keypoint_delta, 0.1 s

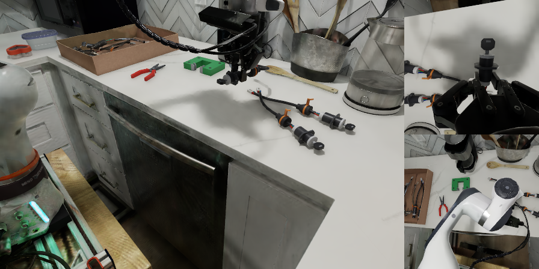R 99 284 684, -4 100 0, -62 -2 78, 27. Camera 392, -1 58 81, 100 2 0

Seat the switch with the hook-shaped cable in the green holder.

R481485516486499519528501483
